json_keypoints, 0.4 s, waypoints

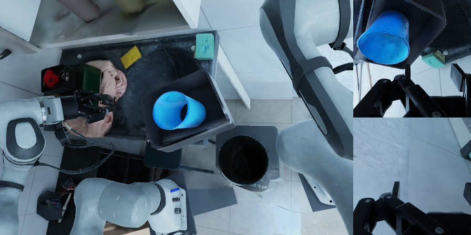R 349 -360 403, 49 2 -87, -2 100 1, 88. L 323 285 326, 21 -52 -83, 90 42 -4, 58. Camera -75 -195 950, 36 34 -87, -20 -88 -43
{"right": {"points": [289.9, -362.2, 507.9, 349.8, -414.0, 402.9, 347.9, -306.4, 404.0]}, "left": {"points": [297.6, 347.6, 425.6, 358.2, 301.8, 324.8, 287.4, 268.6, 327.7]}}

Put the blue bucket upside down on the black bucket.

{"left": {"points": [299.5, 332.5, 400.8, 340.0, 260.9, 306.8, 270.8, 256.1, 306.2]}}
